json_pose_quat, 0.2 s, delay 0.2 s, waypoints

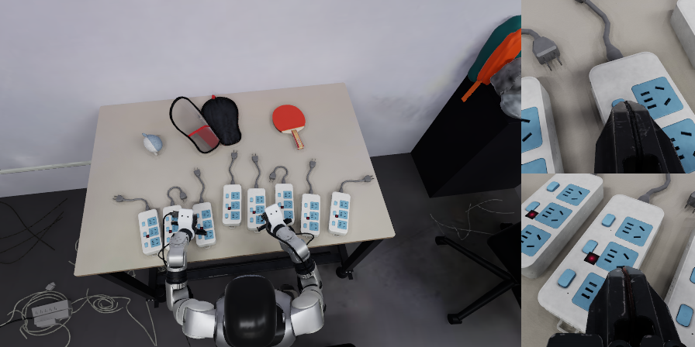R 362 -52 84, 77 38 -51, 44 -90 0, 0. L 373 210 62, 82 -15 -54, -17 -98 1, 0. Camera -81 -21 1164, 49 -1 -87, -4 -100 -1
{"right": {"position": [0.362, -0.052, 0.084], "rotation": [0.112, -0.848, -0.193, -0.481], "gripper": 0.000}, "left": {"position": [0.373, 0.210, 0.062], "rotation": [0.046, 0.876, -0.075, 0.475], "gripper": 0.000}}

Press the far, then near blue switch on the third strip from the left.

{"right": {"position": [0.388, -0.024, 0.083], "rotation": [0.135, -0.838, -0.239, -0.471]}, "left": {"position": [0.382, 0.208, 0.036], "rotation": [0.042, 0.887, -0.076, 0.453]}}
